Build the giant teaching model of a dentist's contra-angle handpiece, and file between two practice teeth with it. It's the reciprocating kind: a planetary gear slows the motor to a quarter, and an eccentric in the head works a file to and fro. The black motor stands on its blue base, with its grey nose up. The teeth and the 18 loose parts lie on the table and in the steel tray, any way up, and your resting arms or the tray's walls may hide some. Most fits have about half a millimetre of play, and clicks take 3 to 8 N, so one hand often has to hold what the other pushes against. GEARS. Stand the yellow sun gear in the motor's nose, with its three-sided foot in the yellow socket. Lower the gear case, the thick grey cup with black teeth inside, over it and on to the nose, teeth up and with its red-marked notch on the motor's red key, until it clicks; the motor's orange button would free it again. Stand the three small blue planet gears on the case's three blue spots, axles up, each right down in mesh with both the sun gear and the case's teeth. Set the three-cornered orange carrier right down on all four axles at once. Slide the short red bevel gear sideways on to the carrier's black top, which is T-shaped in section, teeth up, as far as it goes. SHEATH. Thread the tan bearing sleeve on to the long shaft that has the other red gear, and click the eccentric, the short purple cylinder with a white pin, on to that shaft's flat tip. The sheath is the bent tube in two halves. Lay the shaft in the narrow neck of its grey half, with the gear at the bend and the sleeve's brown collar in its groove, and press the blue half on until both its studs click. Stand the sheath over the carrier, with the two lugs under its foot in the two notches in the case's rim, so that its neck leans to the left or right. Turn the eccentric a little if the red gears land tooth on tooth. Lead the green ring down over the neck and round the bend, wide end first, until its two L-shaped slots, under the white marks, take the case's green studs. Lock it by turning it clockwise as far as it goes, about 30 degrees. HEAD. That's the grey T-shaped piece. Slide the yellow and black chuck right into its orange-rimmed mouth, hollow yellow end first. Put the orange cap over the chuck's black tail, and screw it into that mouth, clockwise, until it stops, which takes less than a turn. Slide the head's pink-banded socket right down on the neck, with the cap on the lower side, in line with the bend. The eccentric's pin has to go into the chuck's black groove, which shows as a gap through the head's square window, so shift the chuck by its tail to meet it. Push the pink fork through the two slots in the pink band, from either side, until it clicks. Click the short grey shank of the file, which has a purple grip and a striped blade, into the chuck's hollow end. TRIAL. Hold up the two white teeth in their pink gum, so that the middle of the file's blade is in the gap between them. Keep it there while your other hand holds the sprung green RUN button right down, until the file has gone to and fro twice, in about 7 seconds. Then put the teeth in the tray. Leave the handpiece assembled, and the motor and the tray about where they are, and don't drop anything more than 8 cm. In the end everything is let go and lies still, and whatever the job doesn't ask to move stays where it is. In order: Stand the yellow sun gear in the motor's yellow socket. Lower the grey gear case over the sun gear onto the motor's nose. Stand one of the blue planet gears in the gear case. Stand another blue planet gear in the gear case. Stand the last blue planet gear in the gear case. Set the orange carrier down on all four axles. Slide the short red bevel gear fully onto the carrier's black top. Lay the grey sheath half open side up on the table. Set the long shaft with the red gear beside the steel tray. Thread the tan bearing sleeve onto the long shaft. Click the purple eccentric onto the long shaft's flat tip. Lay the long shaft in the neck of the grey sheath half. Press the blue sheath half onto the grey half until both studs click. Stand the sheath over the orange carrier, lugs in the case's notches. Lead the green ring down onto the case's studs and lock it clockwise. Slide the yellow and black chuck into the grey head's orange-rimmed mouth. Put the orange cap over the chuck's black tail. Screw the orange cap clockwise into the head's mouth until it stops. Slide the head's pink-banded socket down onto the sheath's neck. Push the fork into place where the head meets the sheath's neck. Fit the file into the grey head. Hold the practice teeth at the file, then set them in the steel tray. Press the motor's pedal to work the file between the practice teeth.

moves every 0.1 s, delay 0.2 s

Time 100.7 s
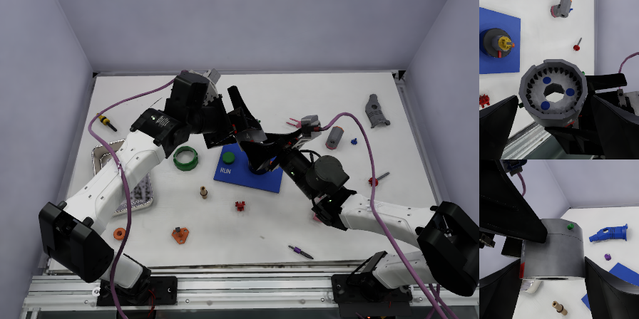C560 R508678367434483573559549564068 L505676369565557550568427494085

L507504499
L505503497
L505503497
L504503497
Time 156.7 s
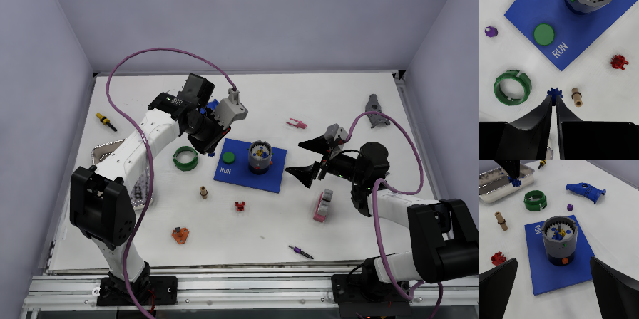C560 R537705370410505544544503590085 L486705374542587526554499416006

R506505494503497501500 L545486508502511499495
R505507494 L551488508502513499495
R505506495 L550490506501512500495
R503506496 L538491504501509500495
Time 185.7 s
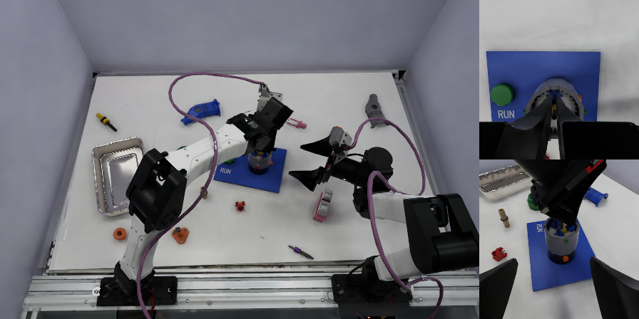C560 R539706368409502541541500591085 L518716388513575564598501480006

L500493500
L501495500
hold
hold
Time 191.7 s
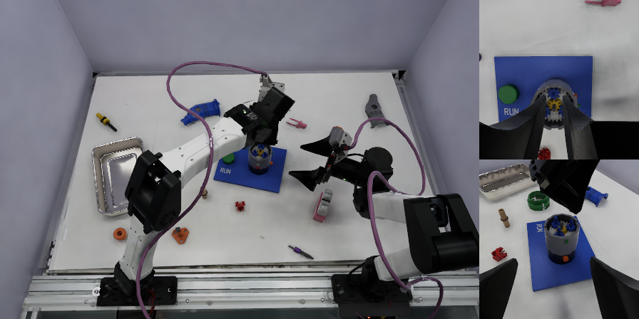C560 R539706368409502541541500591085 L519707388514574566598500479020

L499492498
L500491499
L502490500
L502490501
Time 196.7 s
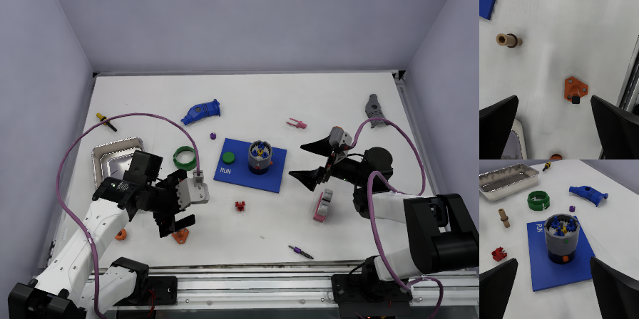C560 R539706368409502541541500591085 L465717332557580520523507403085

L496512477492504495500
L496512476492504495500
L498512477492504495500
L500511479492504496500
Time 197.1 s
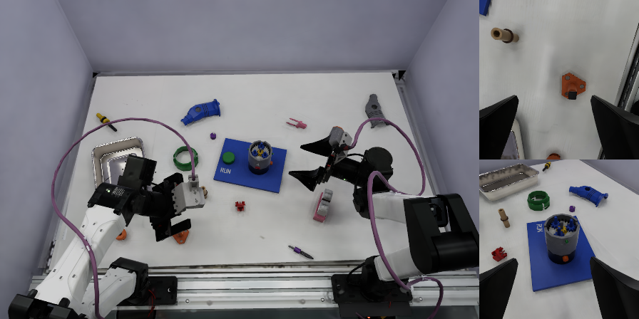C560 R539706368409502541541500591085 L463718330558579521523508403085

L503511481491504496500
L503510483491504497500
L503511484491504497500
L503511484491504497500
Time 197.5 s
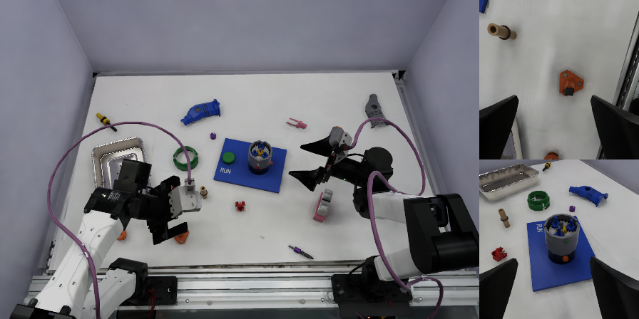C560 R539706368409502541541500591085 L462718329559578521523509403085

L503509486492503497500
L503505490494502498500
L502502495497501498500
L501501498
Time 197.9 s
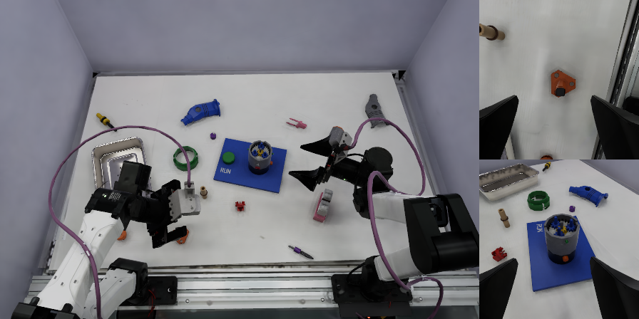C560 R539706368409502541541500591085 L462720326561578516520504402085

hold
hold
hold
hold
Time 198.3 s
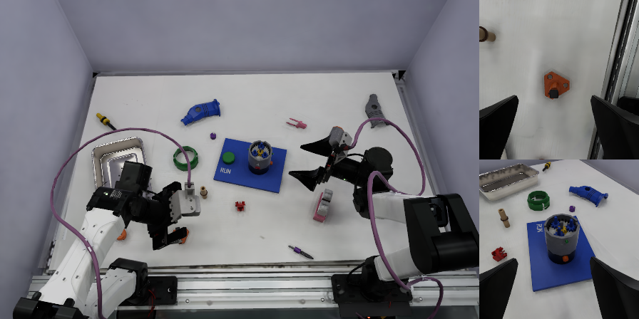C560 R539706368409502541541500591085 L463721324562577512520500402085

L499510501501499500460
L499519502501499500460
L499521503501499500462
L500518507502499500489
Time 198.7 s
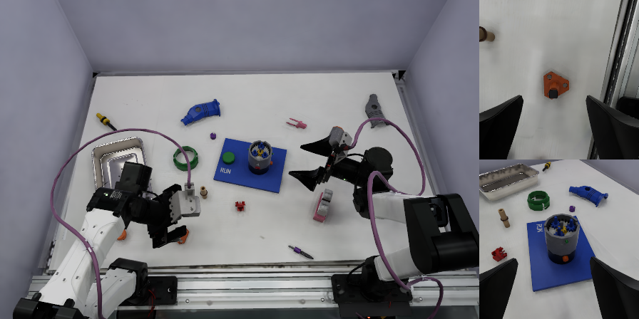C560 R539706368409502541541500591085 L463723324562577512520499402061

L501514510504500499493
L501514510504500499500
L501512509503500499500
L502509509504500499500
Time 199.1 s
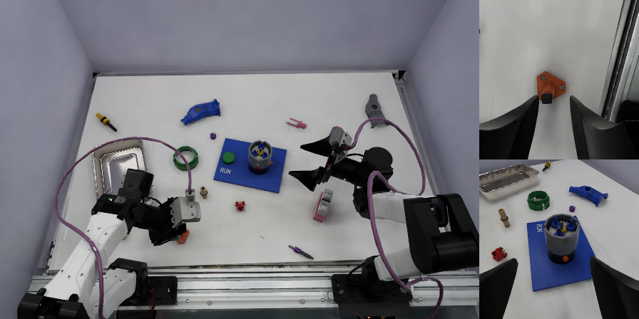C560 R539706368409502541541500591085 L462729323562578511520498402037

L502507509504500499500
L502506508503500500500
L502506507
L501507507
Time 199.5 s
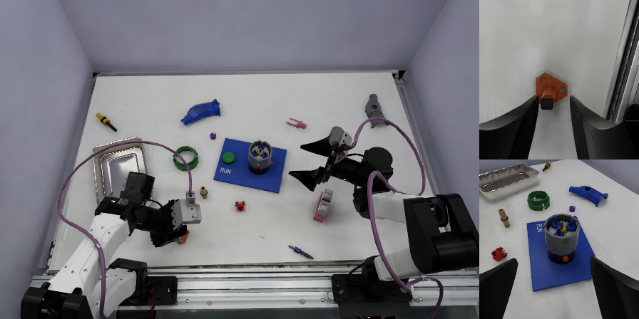C560 R539706368409502541541500591085 L462733323562577512520498402037

L501506506
L501503505
L501500506
L500500505
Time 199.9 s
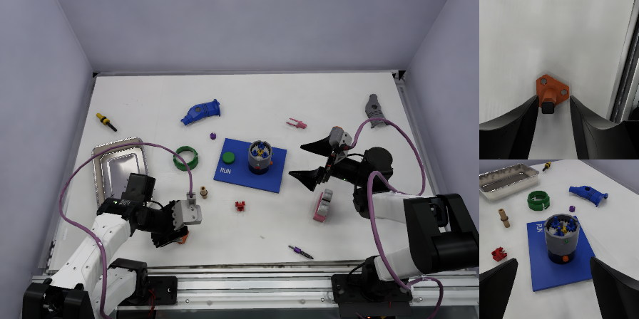C560 R539706368409502541541500591085 L462735324562577512520499402037

L500500504
L500500504
L500500504
L500501503
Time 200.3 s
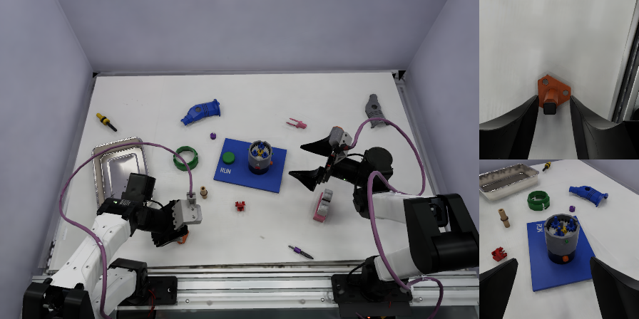C560 R539706368409502541541500591085 L462734324562577513520499402037

hold
hold
hold
hold
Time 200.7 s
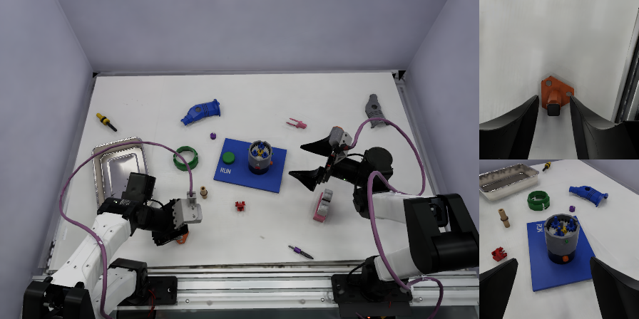C560 R539706368409502541541500591085 L463734325562577514520501402037

hold
L499500499500500500463
L499500499500500500463
L499501499500500500477
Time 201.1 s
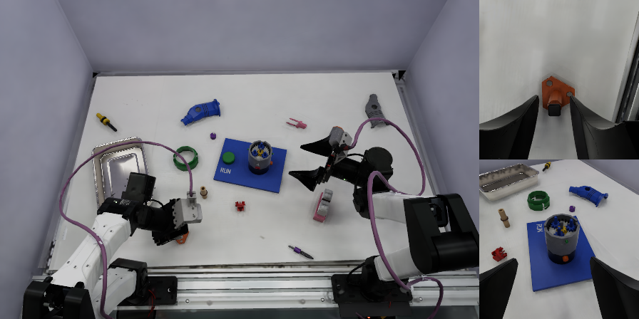C560 R539706368409502541541500591085 L463734325562577514520501402030

L499500499500500500487
L499500499500500500487
L500500499500500500487
hold
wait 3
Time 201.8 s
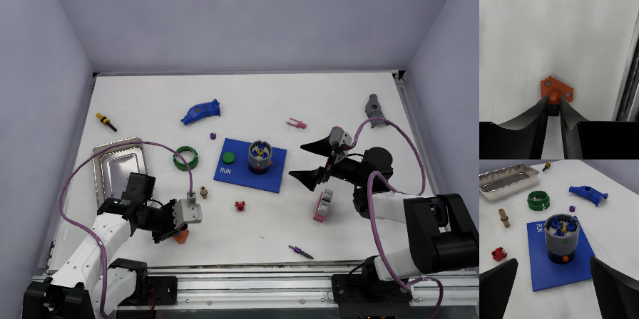C560 R539706368409502541541500591085 L463735325562577514520501402013

hold
L500490499
L500479499
L512470511499502502490
L525461526500504504490
L534463536500502505490
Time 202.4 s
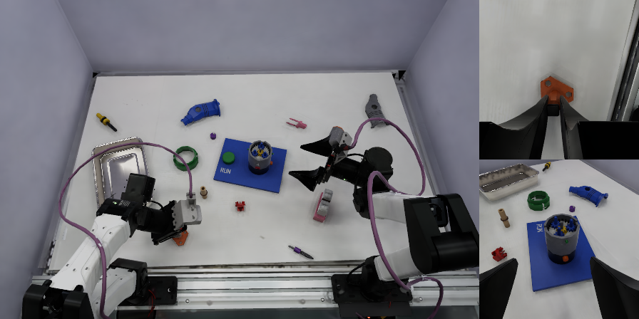C560 R539706368409502541541500591085 L462733324562577513520500402013

L533472537498497505490
L530477538500493505490
L522479533503492503490
L525477536504491502490
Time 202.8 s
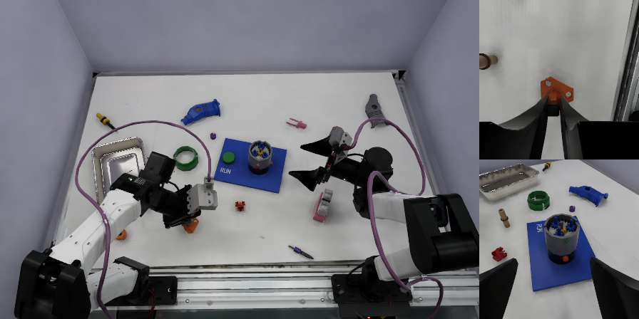C560 R539706368409502541541500591085 L471725331559581505514497401013

L527477537504489502490
L534474542504489502490
L528477536505490500490
L528477537505488499490
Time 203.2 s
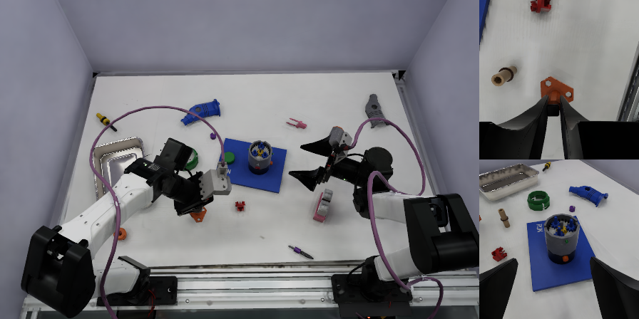C560 R539706368409502541541500591085 L478721338555583507519496402014

L528476537505487499490
L536472542506486499490
L530476536506488499490
L530476535506486498490
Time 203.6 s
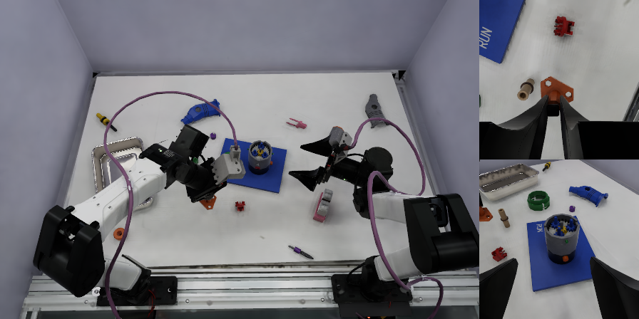C560 R539706368409502541541500591085 L485717346552585512527497404014

L530475536505484498490
L536472542506483497490
L530476535506486497490
L529476534506484496490
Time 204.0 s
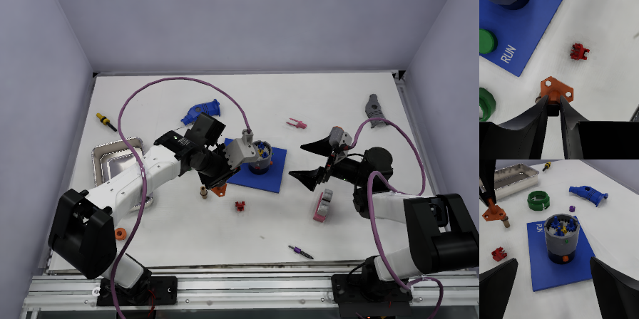C560 R539706368409502541541500591085 L492713355549585519537499407014

L530474535506483495490
L537470541506481494490
L530474533506485495490
L529475532505484495490
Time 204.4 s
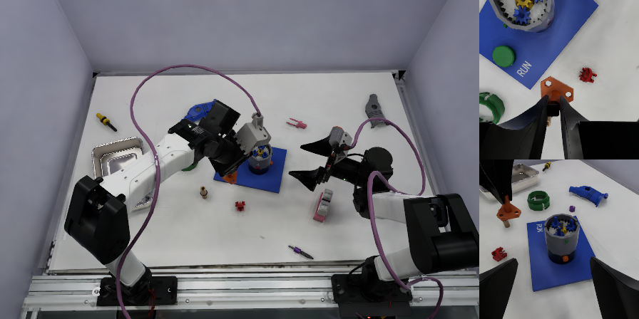C560 R539706368409502541541500591085 L500709363547584527548501412014

L530475532505483494490
L529475531506484494490
L528476529505484494490
L525477527505485494490
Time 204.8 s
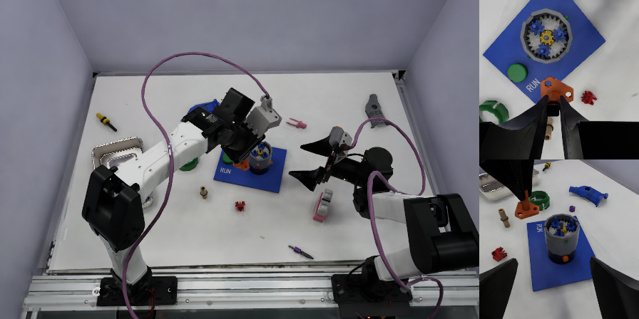C560 R539706368409502541541500591085 L507705371545582534559501419014

L521478524505488495490
L520480522505488495490
L518482518504489495490
L517483515504491495490
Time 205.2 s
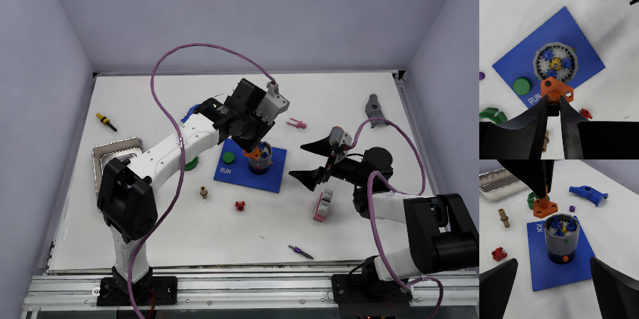C560 R539706368409502541541500591085 L513702377544580540567501426014

L516486515505492495490
L514489514505493496490
L513493513505494496490
L513494513506495496490
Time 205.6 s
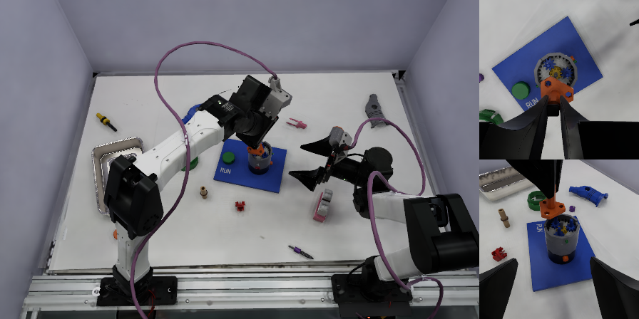C560 R539706368409502541541500591085 L515702380542580543572500430014

L512494512506496495490
L511496512506496495490
L510500511505497496490
L508501510505497497490
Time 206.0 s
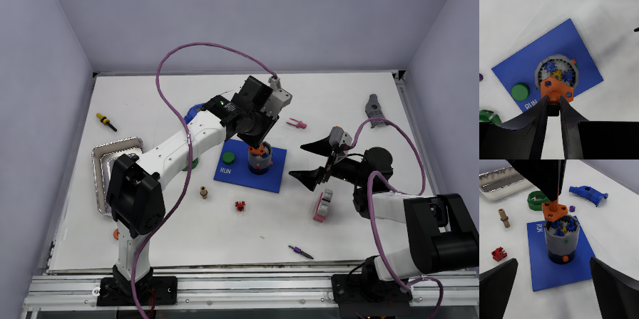C560 R539706368409502541541500591085 L516703381541580544573499432014

L509498510505497497490
L508496510505497497490
L508494510505497497490
L508494509505497497490
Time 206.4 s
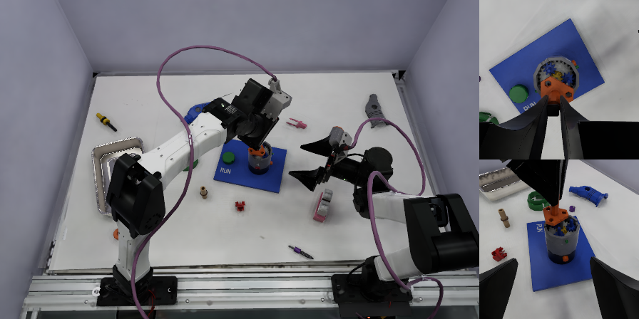C560 R539706368409502541541500591085 L516705381541580544574499432014

L508495509505497497490
L508495509505497497490
L508495508504498497490
L506496505503499498490
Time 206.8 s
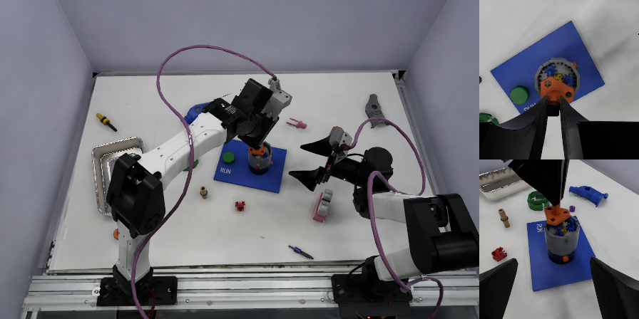C560 R539706368409502541541500591085 L516704382541579546574500433014

L504498502
L502499501
hold
hold
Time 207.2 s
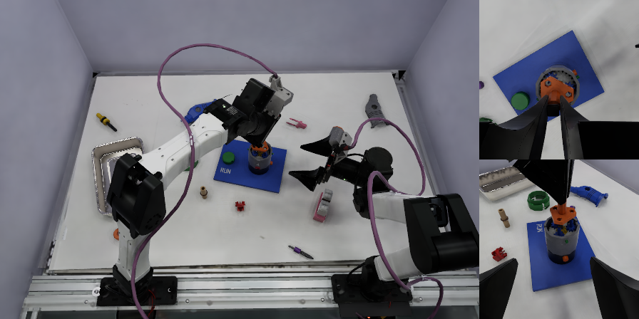C560 R539706368409502541541500591085 L518703383542576549575500434014

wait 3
L500502499
L501505499499501500490
L500507499
L500508500
L500508499
L499506500
L499504500
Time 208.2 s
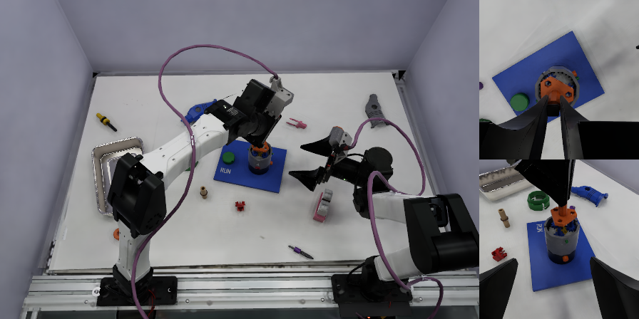C560 R539706368409502541541500591085 L518704383542576549575501434014

L499504500
L499504500
L499504499
L499503499
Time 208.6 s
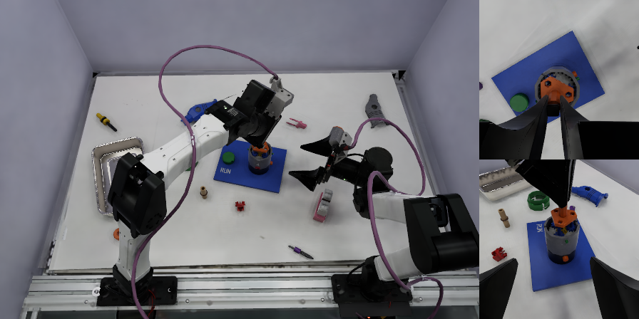C560 R539706368409502541541500591085 L518705384542576549575501434014

hold
hold
hold
L501500499
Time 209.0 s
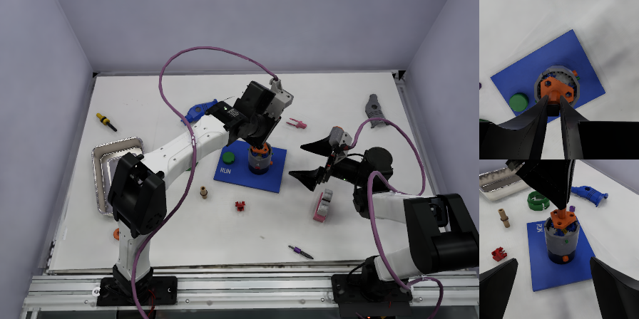C560 R539706368409502541541500591085 L518706383542577548575500434014

L502500498
L502500499
L502500499
L502500499
L502500499
L502500499
L502500499
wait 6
L500501500
L500503500
L500504500
L499506500
L499505499
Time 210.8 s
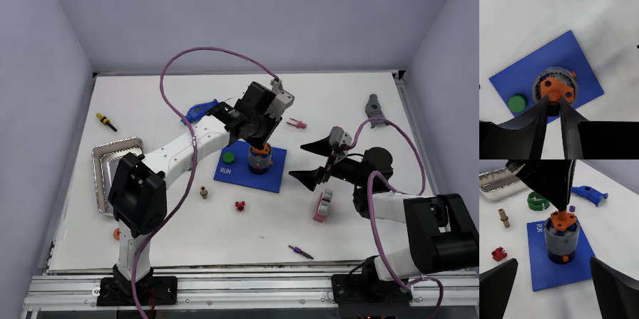C560 R539706368409502541541500591085 L519706383542577548575500434014

L499504499
L499502499
L499502499
L499502499
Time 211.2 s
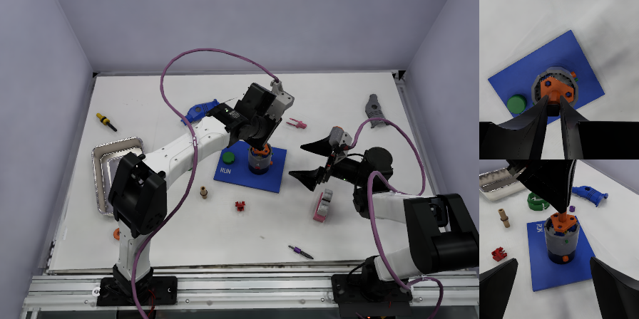C560 R539706368409502541541500591085 L519707383542577548575500434014

L499502499
hold
hold
hold
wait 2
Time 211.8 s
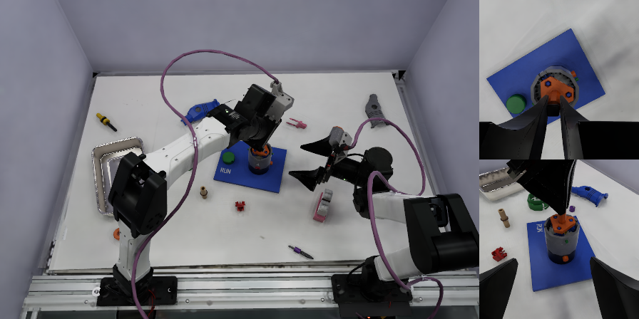C560 R539706368409502541541500591085 L519708383542577548575500434014

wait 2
L500502500
L500505500
L500506500
L499506501
L499506502
L498506502
L498504502
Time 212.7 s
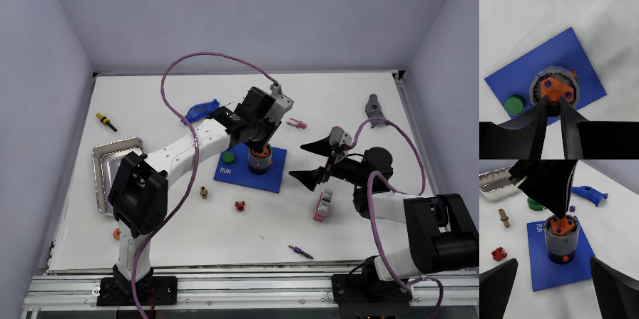C560 R539706368409502541541500591085 L519710383542577548575500434014

L498504501
L498504501
L498504501
L498504501
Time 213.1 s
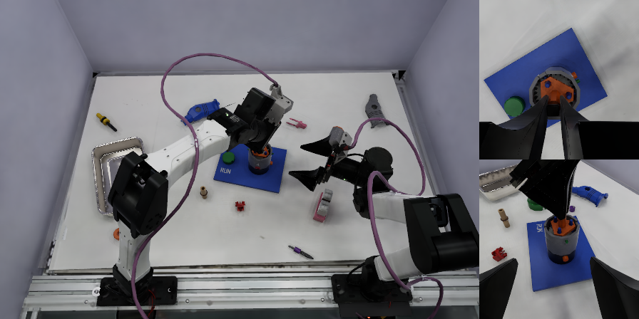C560 R539706368409502541541500591085 L519710383542576549575500434014

L498504501
L498504501
L498504501
L498504501
L499503501
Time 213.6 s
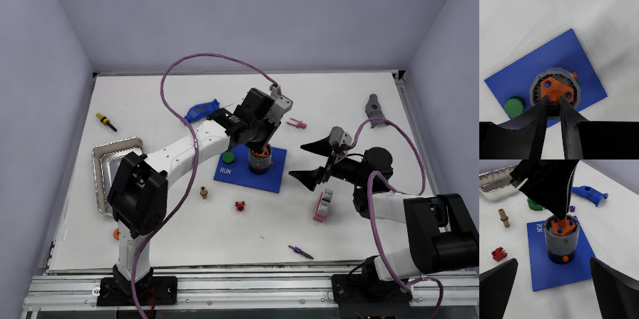C560 R539706368409502541541500591085 L519710383543576549575500434014

L499503500
L500503500
L500503500
L500503499
L500503499
L500503499
L500503499
L500503500
L500503500
L500503500499500500515
L500503500499500500515
L500503500499500500514
L499496500
L499482500
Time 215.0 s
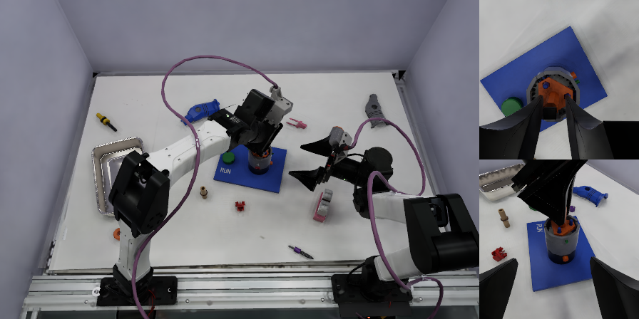C560 R539706368409502541541500591085 L519713383543577547574499433027

L500474499
L500460499
L500447500
L500452502503499498500
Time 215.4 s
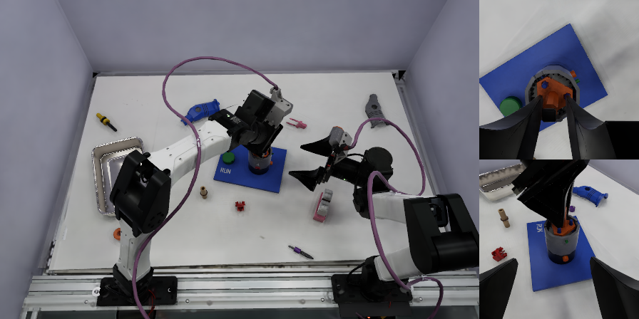C560 R539706368409502541541500591085 L519713382542578546574499433027

L499468500
L496485497
L497487497
L499485500
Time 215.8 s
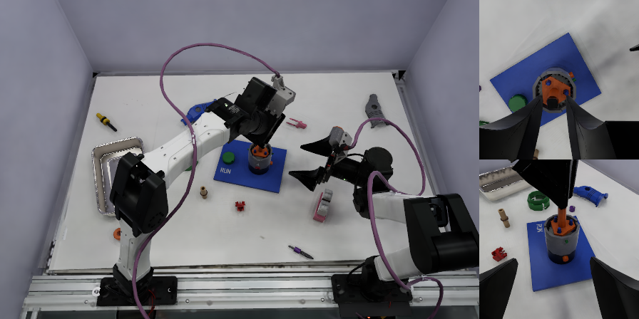C560 R539706368409502541541500591085 L519704383543577547574499433027

L500484501
L501484502503499498500
L501487502503499499500
L500491501
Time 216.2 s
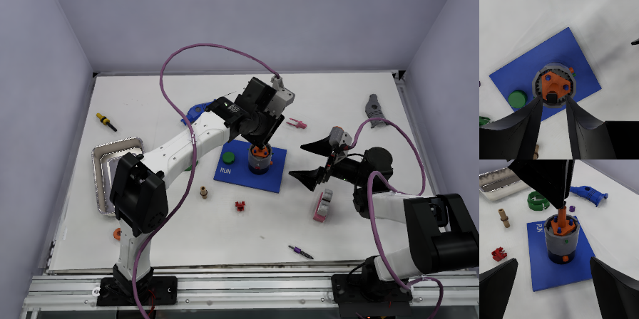C560 R539706368409502541541500591085 L519703382542578546574499433027

L500492500
L500494499
L500495499
L501496499
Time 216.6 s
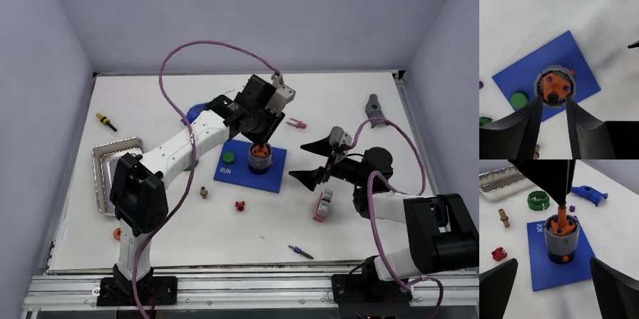C560 R539706368409502541541500591085 L519701383543577547575499433027

L501496498
L501496498
L501496499
L500498499
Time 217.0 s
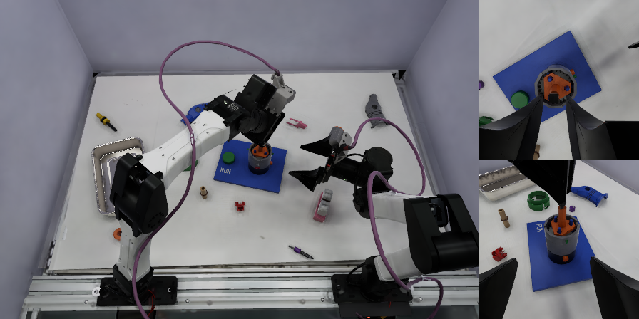C560 R539706368409502541541500591085 L519701383542577547575500434027

hold
hold
hold
R497501498493502501480 L489501496500502492540
